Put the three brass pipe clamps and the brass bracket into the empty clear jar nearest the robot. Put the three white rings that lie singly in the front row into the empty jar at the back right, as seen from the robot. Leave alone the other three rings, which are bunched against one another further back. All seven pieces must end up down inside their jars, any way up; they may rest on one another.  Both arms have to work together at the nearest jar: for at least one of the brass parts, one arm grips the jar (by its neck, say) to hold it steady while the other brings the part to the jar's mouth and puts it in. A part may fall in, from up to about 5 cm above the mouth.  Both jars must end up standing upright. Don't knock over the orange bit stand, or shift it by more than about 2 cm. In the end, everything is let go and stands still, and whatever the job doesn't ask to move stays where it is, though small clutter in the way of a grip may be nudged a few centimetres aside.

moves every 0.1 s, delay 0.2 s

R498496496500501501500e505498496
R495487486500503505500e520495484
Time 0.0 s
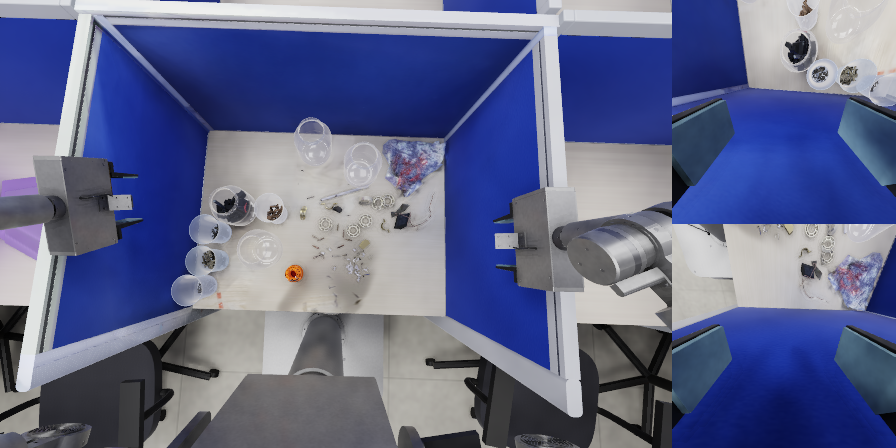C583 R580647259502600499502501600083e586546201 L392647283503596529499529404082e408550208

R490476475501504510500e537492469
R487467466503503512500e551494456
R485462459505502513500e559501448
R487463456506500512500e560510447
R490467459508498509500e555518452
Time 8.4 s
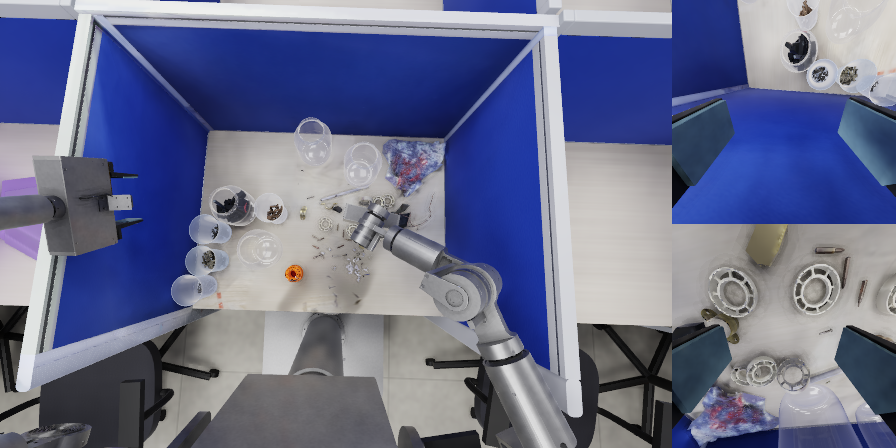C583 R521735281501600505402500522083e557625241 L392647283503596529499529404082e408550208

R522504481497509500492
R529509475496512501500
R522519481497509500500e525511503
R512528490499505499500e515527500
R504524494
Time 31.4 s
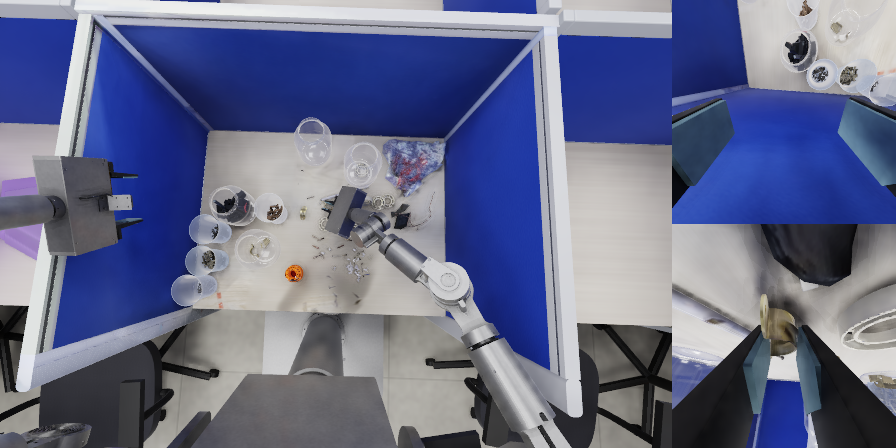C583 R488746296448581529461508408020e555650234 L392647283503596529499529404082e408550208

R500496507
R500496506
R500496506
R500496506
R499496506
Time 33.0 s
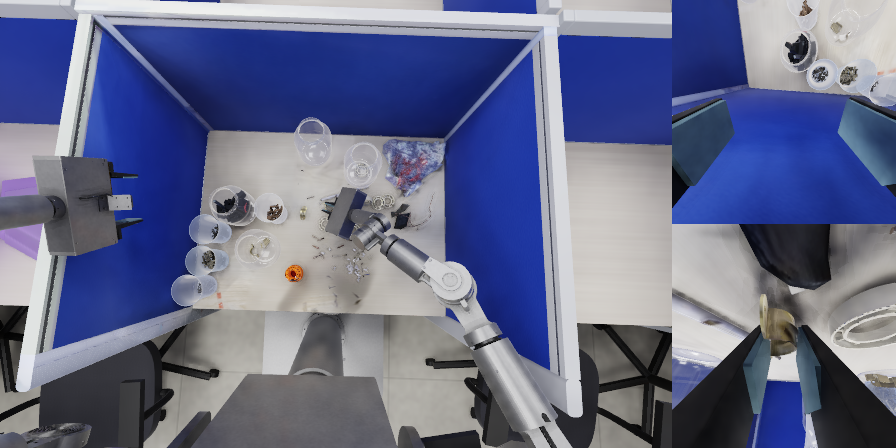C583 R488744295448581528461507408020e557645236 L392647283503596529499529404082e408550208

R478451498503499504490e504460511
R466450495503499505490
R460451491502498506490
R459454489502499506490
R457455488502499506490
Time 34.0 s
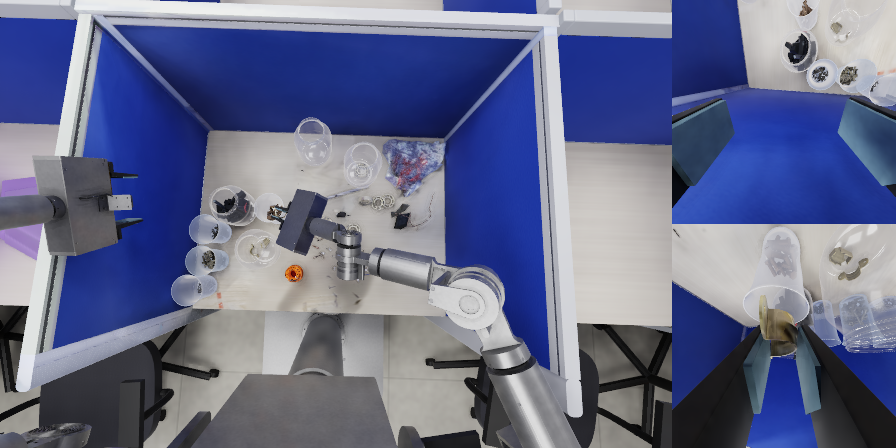C583 R452700281433569528464503407020e553622240 L392647283503596529499529404082e408550208

R467495457500498507490e496538494
R475505460499499505490e497543491
R484509469498499503490
R489508477499499502490
R495506488
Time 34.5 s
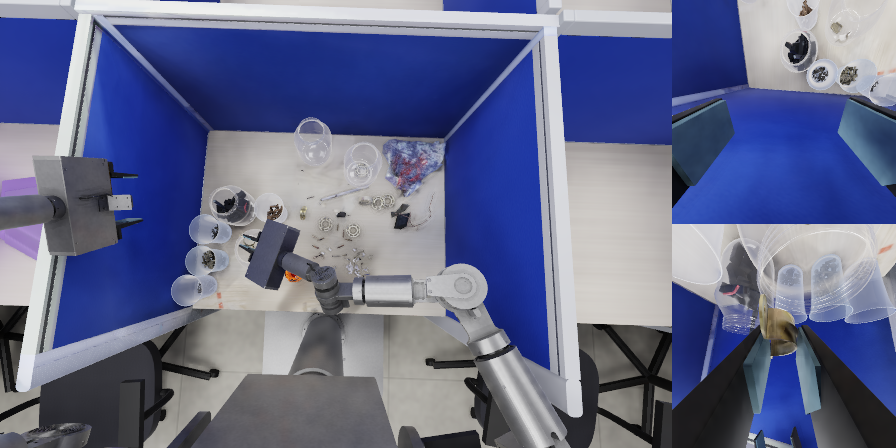C583 R434694260424559528466500406020e550636237 L392647283503596529499529404082e408550208

R499505494
R500504497
R501504498
R500504497
R500505497
R500503499
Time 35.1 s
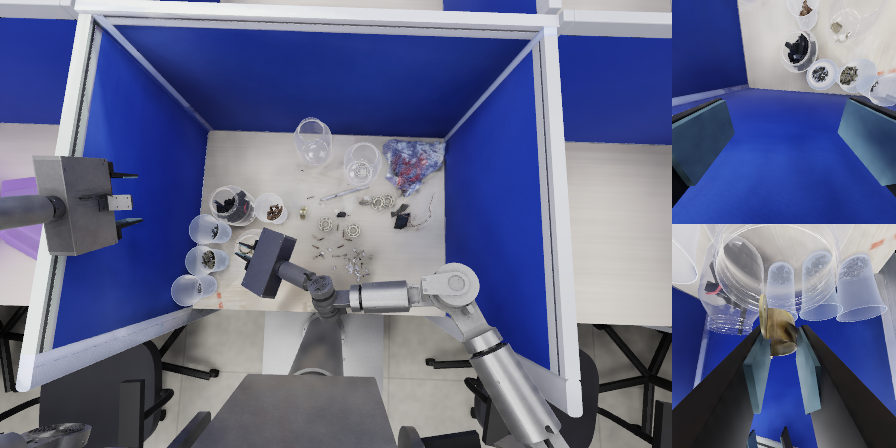C583 R432695257424558528466500406020e549640235 L392647283503596529499529404082e408550208

hold
hold
hold
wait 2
R500500500500500500516
R501500500500500500516
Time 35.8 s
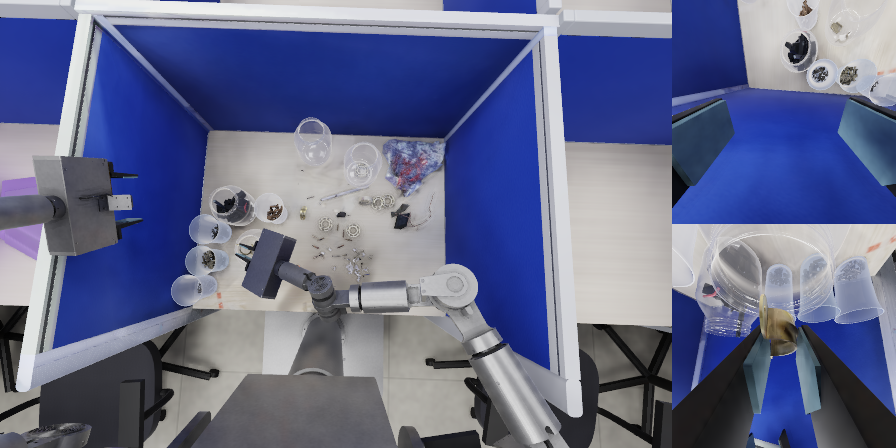C583 R432696257424559527466500406020e549640235 L392647283503596529499529404082e408550208

R500500499500499500508
hold
hold
hold
R509500504498502498507
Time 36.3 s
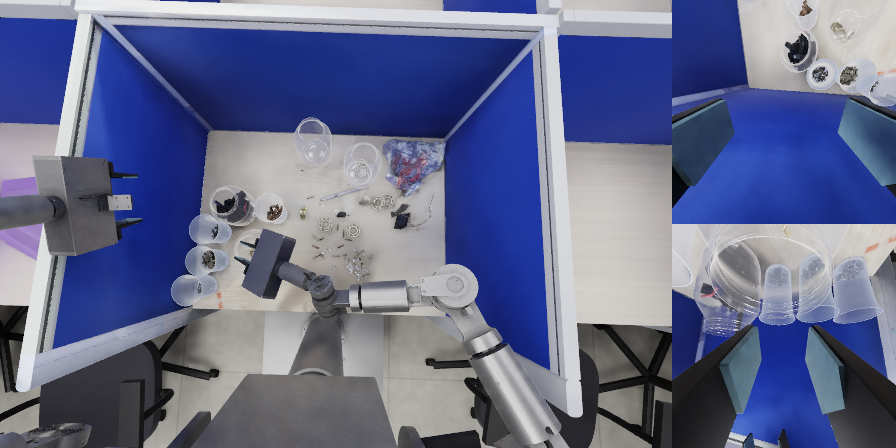C583 R432696256424559527467500406035e549639236 L392647283503596529499529404082e408550208

R519500508497503496507
R534502516496506493510
R546505522494508490507e524486511
R554512526493509487509e525487509
R557518526492511486507
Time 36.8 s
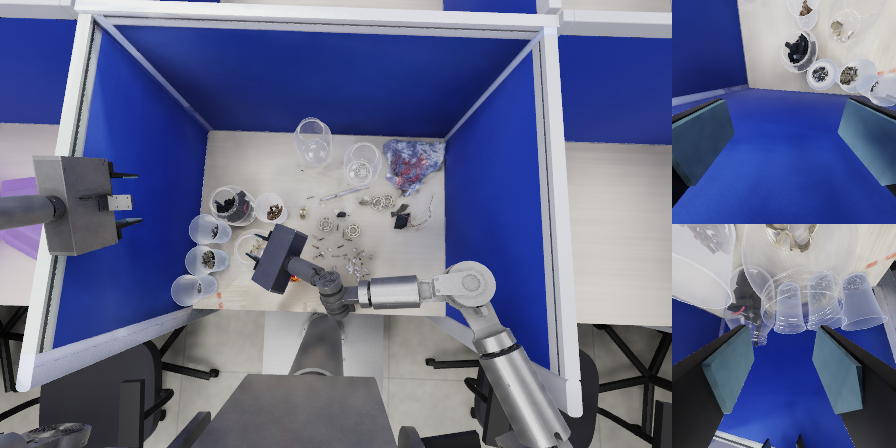C583 R443697262431567528460498408048e554634239 L392647283503596529499529404082e408550208

R556528526492512486510
R553537524492512486507
R548543521492511486500
R545548520492510487500
R532549515494508491500e492531492
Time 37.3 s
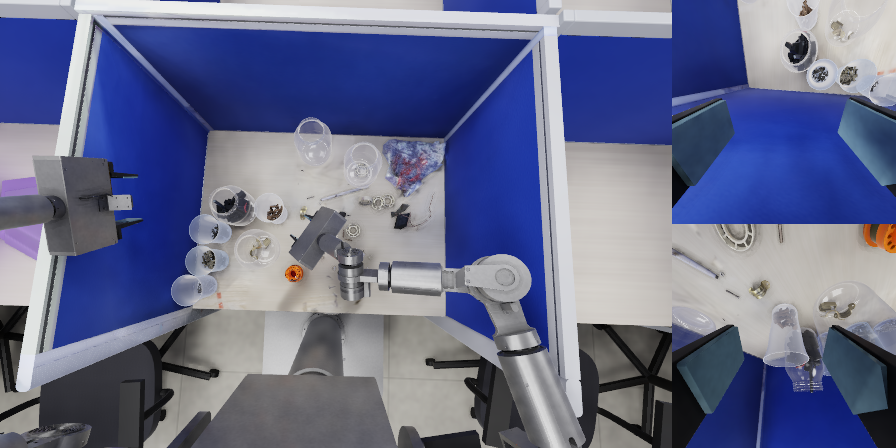C583 R476714276461588528439498421063e561632241 L392647283503596529499529404082e408550208

R520550510495506494500e488537488
R509540503497503497500
R502527500
R499513499
R499503499
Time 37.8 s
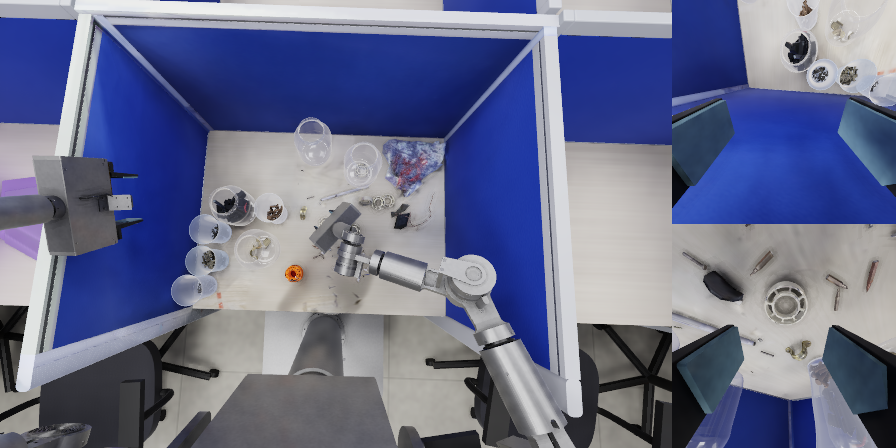C583 R487736281473593524432500427063e558643237 L392647283503596529499529404082e408550208

hold
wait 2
R499508500
R499517501
R499518500
R499516499
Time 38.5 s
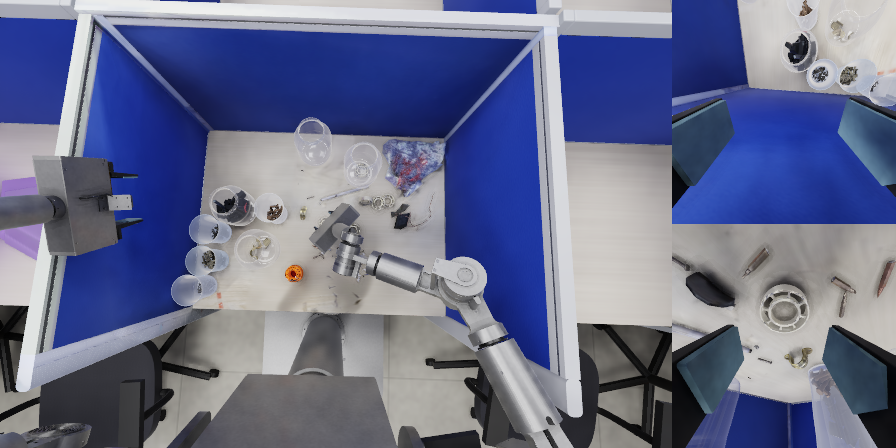C583 R486741281473593525432500426063e555647235 L392647283503596529499529404082e408550208

R499513500
R498511500
R499506500500500499469e495509493
R499502499500500500469e499506496
R499500499499500501483
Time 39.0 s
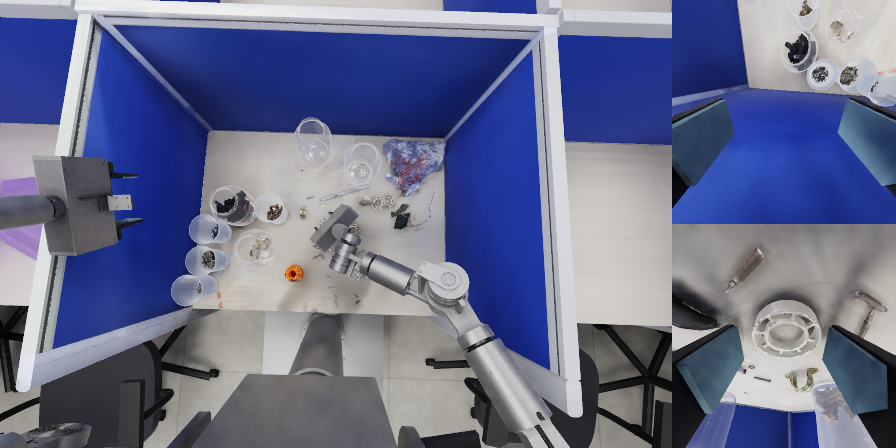C583 R486747282474593525432500426056e551651232 L392647283503596529499529404082e408550208

R501500500500500500487
R500500500500500500487
R500500500500500500487
hold
hold
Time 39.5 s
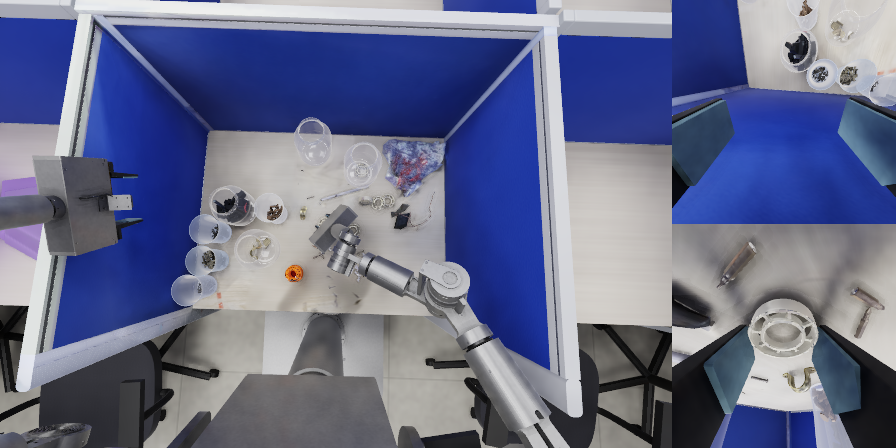C583 R485747282473593524433500426045e551652231 L392647283503596529499529404082e408550208

hold
hold
R501492500
R502483499
R505469503500501500490
R508458507501502500490
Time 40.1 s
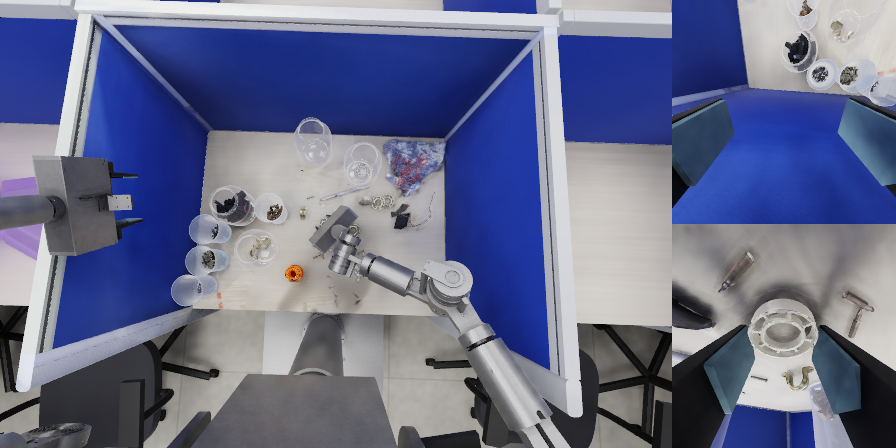C583 R486744281473593524432499426045e554649233 L392647283503596529499529404082e408550208

R513453520502505501490
R519450531503508502490e523476513
R521449536504509502490e522477511
R522451536503510503490
R524453539503510503490
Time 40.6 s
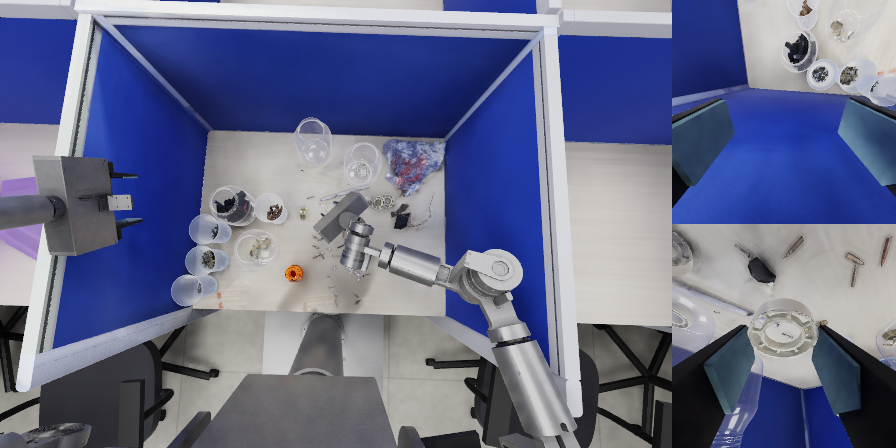C583 R494719292475592530425501434045e564637240 L392647283503596529499529404082e408550208

R525456541504510502490
R527464545504511502490
R529471547504512503490
R527485544503510502490
R525496540503508501490
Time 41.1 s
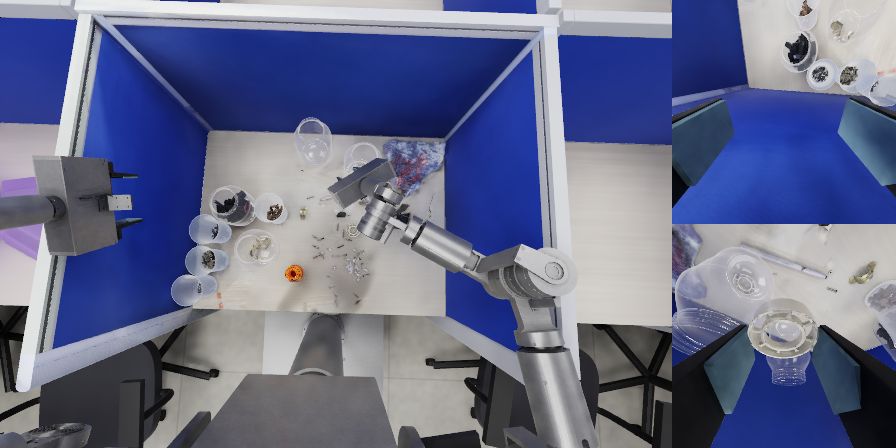C583 R508698315477588541413500451045e569627243 L392647283503596529499529404082e408550208

R518502528502507501490
R511505518501504501490
R505503509
hold
hold
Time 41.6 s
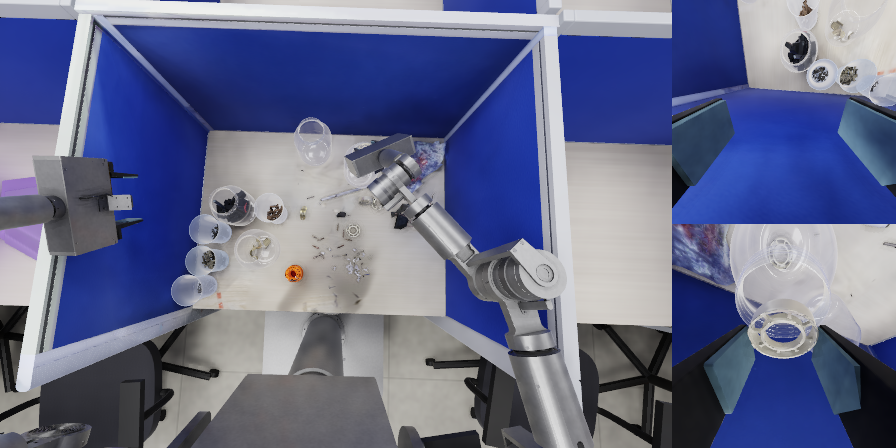C583 R517698329480587546408501460045e563626242 L392647283503596529499529404082e408550208

hold
hold
R500500500500500500516
R500500500500500500516
R500500500500500500508
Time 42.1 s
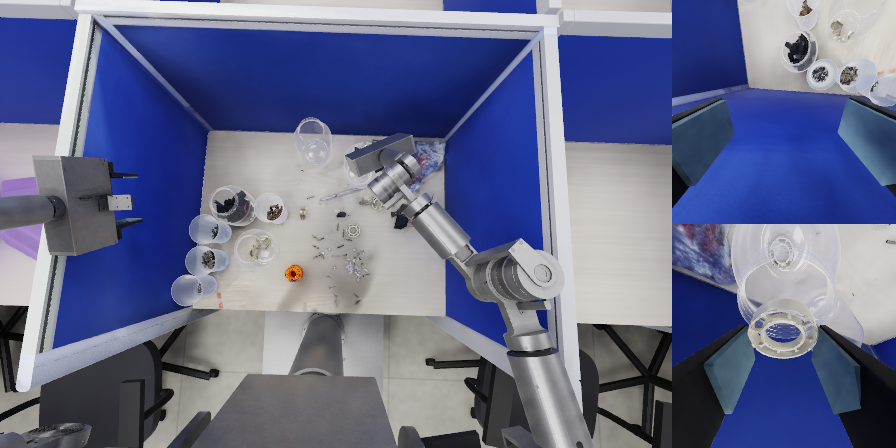C583 R517698329480587546408500460049e563626242 L392647283503596529499529404082e408550208

hold
hold
hold
R499497490498501500500
R498495481496501499500
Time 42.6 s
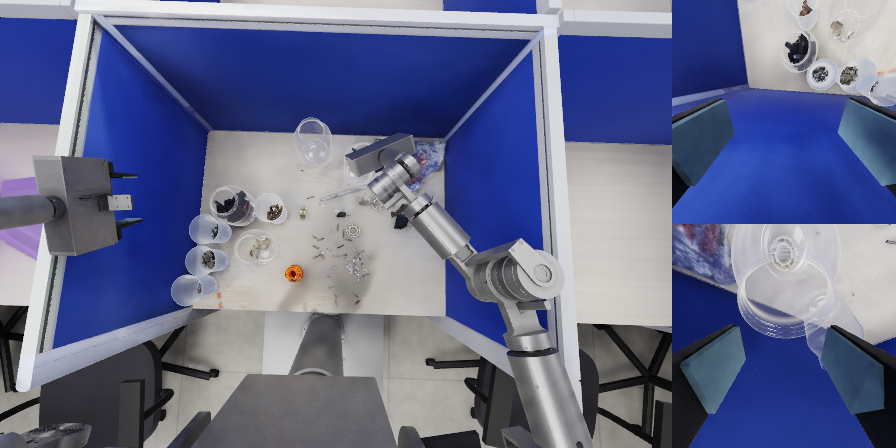C583 R517698329480587546408500460061e564626242 L392647283503596529499529404082e408550208

R497497466493501497500
R497500454491502496500
R495512446489502495500
R495524442487503495500
R494535445487503495500
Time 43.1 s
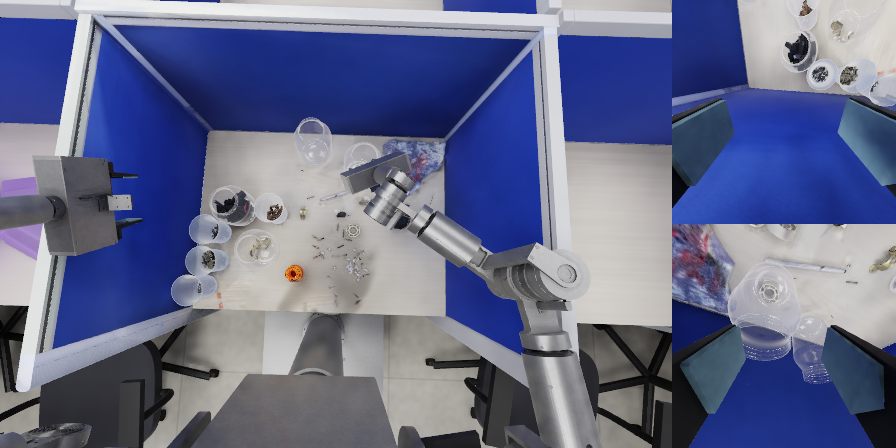C583 R515699308487593533407500464061e570626243 L392647283503596529499529404082e408550208

R494542449488502495500
R494545452488502496500
R495548453488503496500
R496549464491502497500
R497548477494501498500
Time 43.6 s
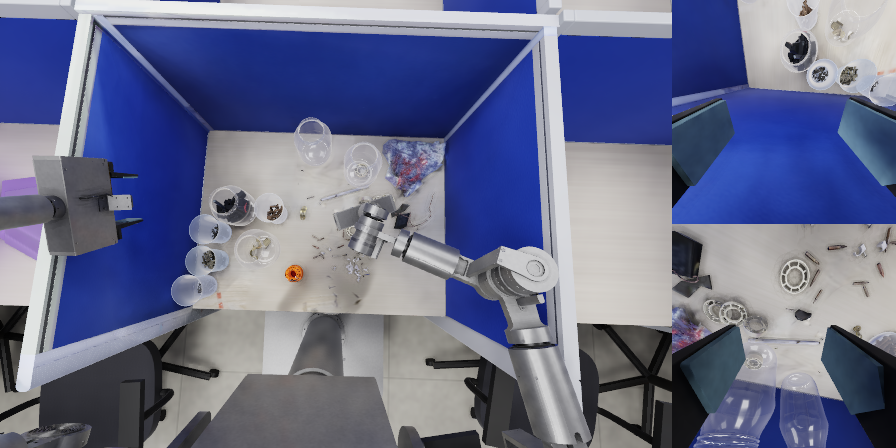C583 R512719283495599513405499468061e567633241 L392647283503596529499529404082e408550208

R499536489497500499500
R499525496
R500513498
R500503498
hold
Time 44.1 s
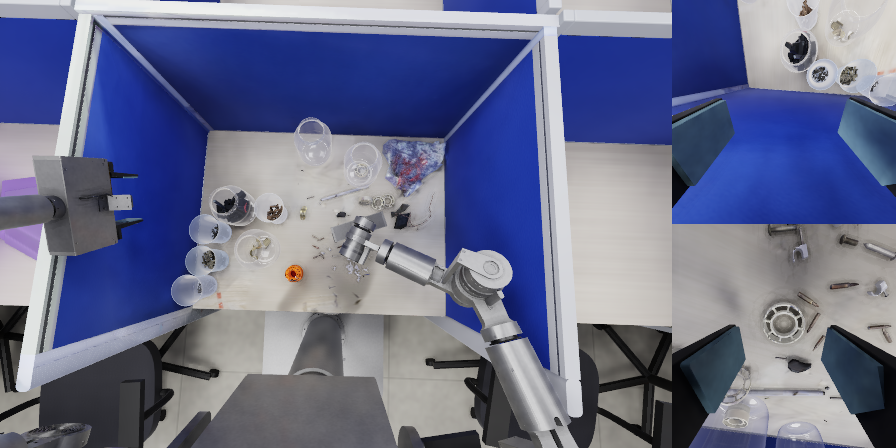C583 R511739274498600505405499470061e561645237 L392647283503596529499529404082e408550208

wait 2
R500509501
R500518501
R500518500
R500516500
R500513500
